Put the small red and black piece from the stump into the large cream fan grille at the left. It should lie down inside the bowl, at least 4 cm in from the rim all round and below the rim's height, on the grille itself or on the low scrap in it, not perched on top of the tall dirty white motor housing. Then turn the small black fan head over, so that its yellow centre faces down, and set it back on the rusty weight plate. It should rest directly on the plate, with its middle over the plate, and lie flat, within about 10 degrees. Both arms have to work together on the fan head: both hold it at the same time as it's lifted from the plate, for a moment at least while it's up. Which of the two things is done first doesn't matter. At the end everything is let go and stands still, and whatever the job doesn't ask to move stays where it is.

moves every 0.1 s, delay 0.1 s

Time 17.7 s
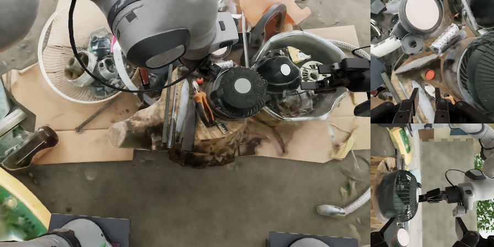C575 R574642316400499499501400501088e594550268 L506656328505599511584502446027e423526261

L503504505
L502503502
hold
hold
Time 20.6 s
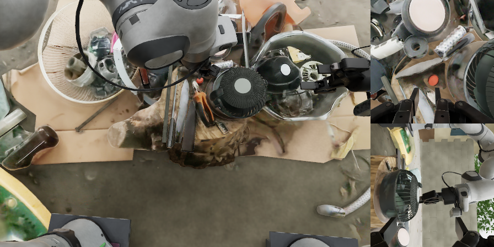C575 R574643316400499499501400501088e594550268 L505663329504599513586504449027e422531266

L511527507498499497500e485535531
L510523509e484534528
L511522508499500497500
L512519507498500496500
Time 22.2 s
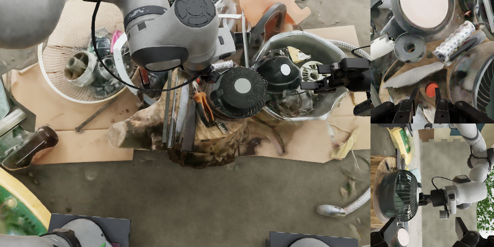C575 R574643316400499499501400501088e594550268 L506672331503599513587504450027e414545277

L509511503498500497500
L505503502499500498500
L501496501500500499500
L503495501499500498500
L506496501e485515507
L509499500498501497500e485519509
L512502499498501496500
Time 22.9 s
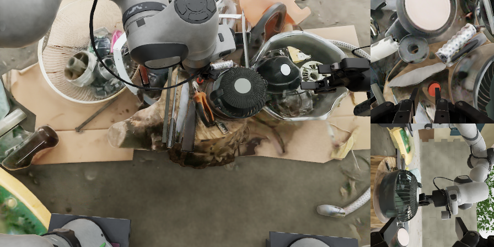C575 R574643316400499499501400501088e594550268 L505670332502599514587505450027e413545277

L512505499498501496500
L511507500498501496500
L510506501498500497500
L509505502498500497500
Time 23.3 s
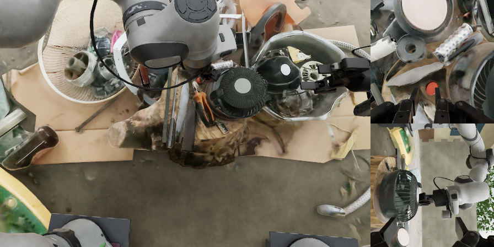C575 R574643316400499499501400501088e594550268 L506670331503599513586503450027e411546278

L509504502499500497500
L509503503499500497500
L507504502499500497500
L505503501
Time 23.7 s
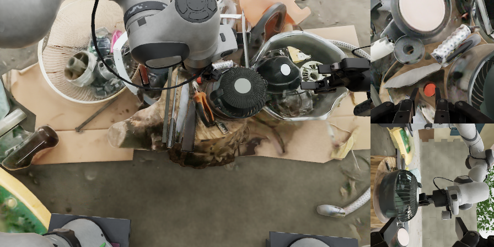C575 R574643316400499499501400501088e594550268 L508670331505599512586502450027e411548279

L503503501
hold
hold
hold
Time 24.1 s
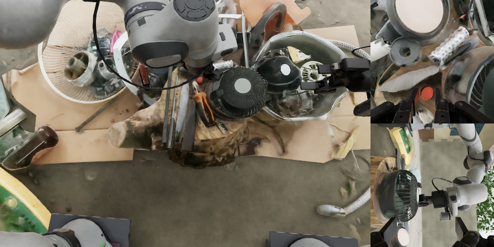C575 R574643316400499499501400501088e594550268 L509672332507599511587500450027e410550280

L499498500
L499498500
L498499500
L498499500
L498499500
L498499500
L498499500
L498499500
L498499500
L498499500
L498499500
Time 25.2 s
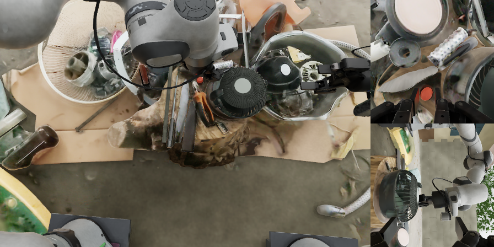C575 R574643316400499499501400501088e594550268 L509671332507599512587500450027e410550280

hold
L499501498
L499501498
L499501498
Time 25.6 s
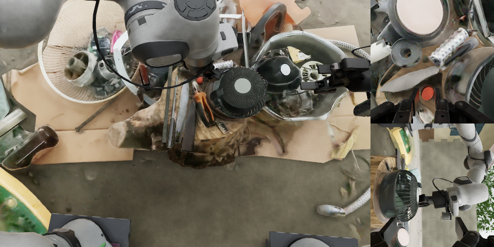C575 R574643316400499499501400501088e594550268 L509671332506599512586501450027e410550280

L500501499
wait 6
L502502501
L502504502
L503505502
L504506502
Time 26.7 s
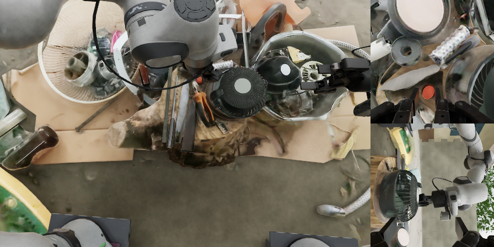C575 R574643316400499499501400501088e594550268 L508672332506599512587501450027e410549280

L505507502e496515507
L505507503e494517508
L505508503
L505509502
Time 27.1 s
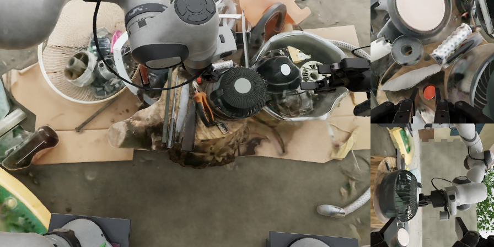C575 R574643316400499499501400501088e594550268 L507672332505599513586502449027e410550280

L505508502
L505508502
L505508502
L505508502
L505508502
L505508502
L505508502
L505508502
L507507501499499498506
L508506500499499498506
L508506500499499498505
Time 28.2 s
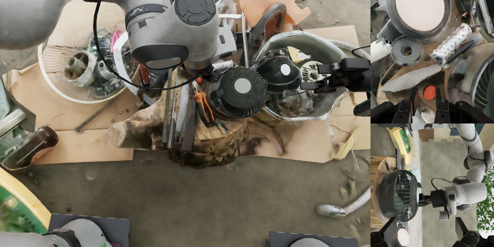C575 R574643316400499499501400501088e594550268 L507673332505599513586503448033e410550280

L509506499
L507506501e490523510
L506506502e489524510
L507505502499498498500
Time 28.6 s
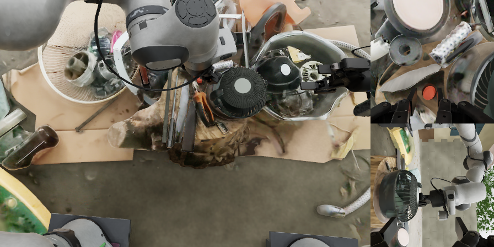C575 R574643316400499499501400501088e594550268 L507674331504599513585503448033e410551280

L507503502498497497500
L507501503498497497500
L506500504499498497500
L506500503499498497500
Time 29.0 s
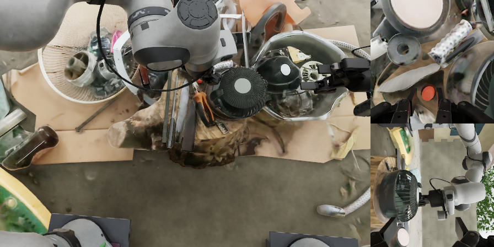C575 R574643316400499499501400501088e594550268 L508674331504599513586503448033e409553281

L506501502499498497500
L505503500498499498500
L504504498
L503503498
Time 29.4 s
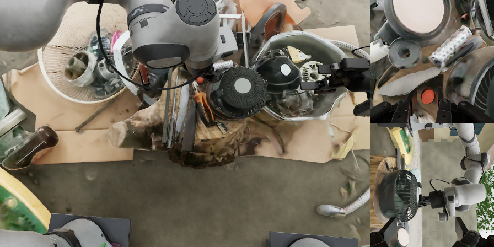C575 R574643316400499499501400501088e594550268 L509674332506599511587500450033e407556282

L501501499
L501500498
L501499498
L501499498
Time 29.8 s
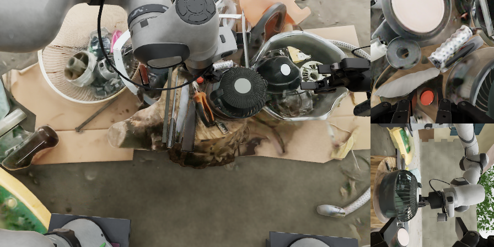C575 R574643316400499499501400501088e594550268 L509675332506599511587500450033e406557283

L501499498
L501499498
L501499498
L501499498
L501499498
L501499498
L501499498
L501499498
L501499498500500500467
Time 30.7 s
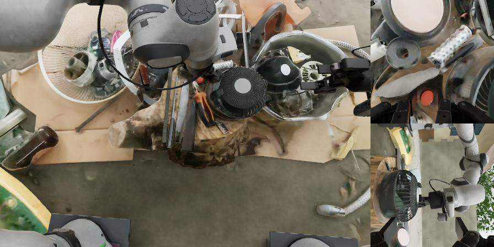C575 R574643316400499499501400501088e594550268 L509675332506599511586500449033e407557283

L501499498500500500467
L501499499500500500469
L498501501500499500479
L496502502500499501481
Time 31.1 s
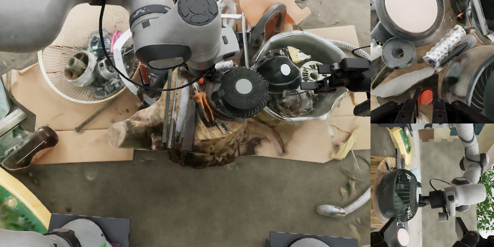C575 R574643316400499499501400501088e594550268 L510674331507599511586500448020e407557283

L495502502500499501481
L495502502500499501481
L496502502
L497501503
L497500503
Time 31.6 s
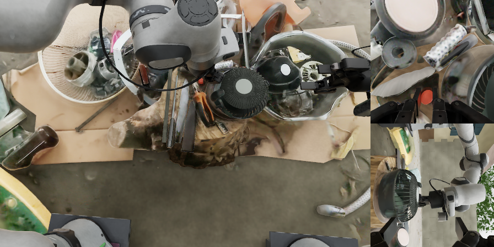C575 R574643316400499499501400501088e594550268 L510674331506599511586500449020e407557283

L497501503
L497497503
L498494503
L499487503
L501481502
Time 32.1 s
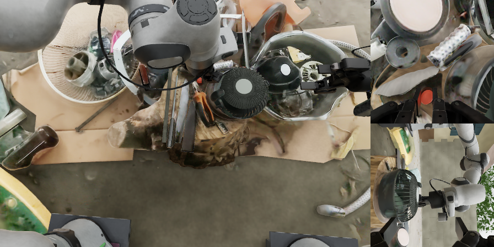C575 R574643316400499499501400501088e594550268 L509674332506599511586501450020e407556282

L501472501
L501465500e487491492
L498457499e483488489
L494453497
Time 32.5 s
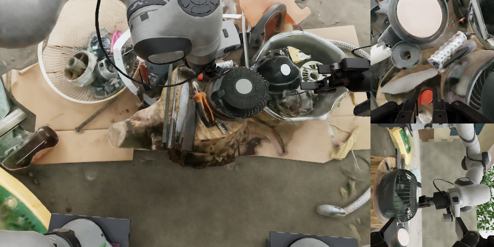C575 R574643316400499499501400501088e594550268 L510667333506599512587501451020e407552280

L489453496
L486455496
L487468496
L490479496
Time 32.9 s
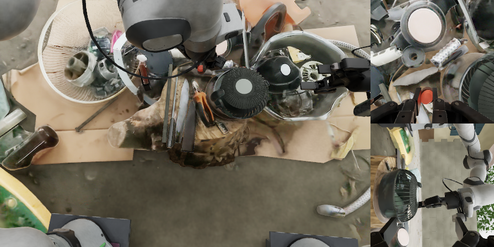C575 R574643316400499499501400501088e594550268 L508655333506599512587500451020e404549277

L493489495
L495493494
L496494495
L496493496
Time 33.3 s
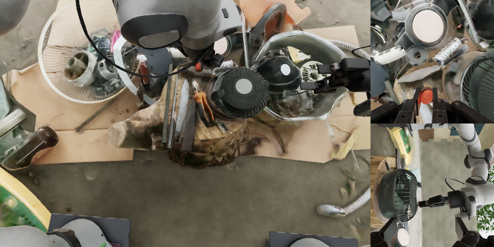C575 R574643316400499499501400501088e594550268 L507654333505599512587501450020e402547276

L497493498
L499495499
hold
L502501499
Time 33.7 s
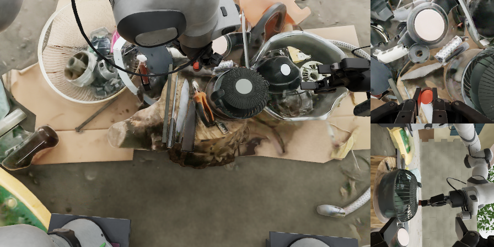C575 R574643316400499499501400501088e594550268 L506652333505599512586502449020e401546275

L503503498
L503503498
L503502499
L502501501
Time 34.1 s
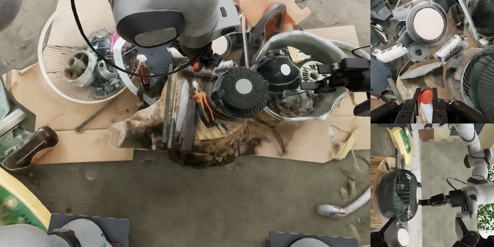C575 R574643316400499499501400501088e594550268 L506652332506599511586501449020e401547275

hold
L500499502
L500499503
L500499503
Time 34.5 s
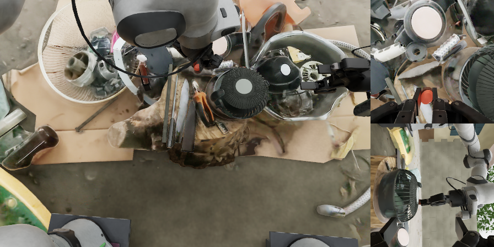C575 R574643316400499499501400501088e594550268 L507653332506599511586500449020e401548276

L500499503
L499499503
L500500502
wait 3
L487498504
L474495507
L449492515
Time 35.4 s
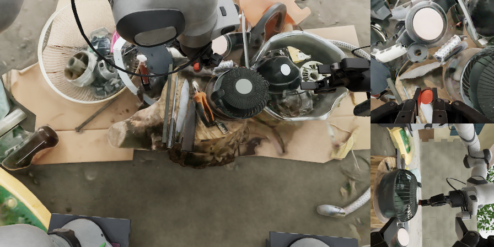C575 R574643316400499499501400501088e594550268 L505652333506599511586501449020e398547274

L428490519
L414493521501500499490
L409496520
L411500519501500499490
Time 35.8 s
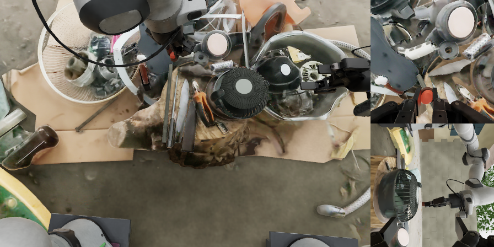C575 R574643316400499499501400501088e594550268 L478650343505599512587502450020e385547267

L417502519502501499490
L423505521503501499490
L427508523504501498490
L428512525504502498490
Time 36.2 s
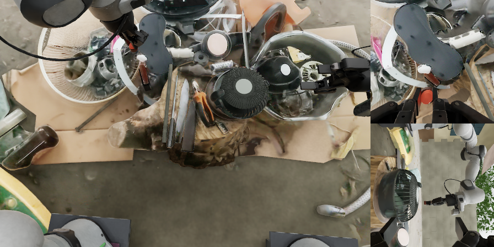C575 R574643316400499499501400501088e594550268 L454650350503599513587504451020e375547259

L427516528504502498490
L427520532504501497490
L427523535504501497490
L429527537504501497490
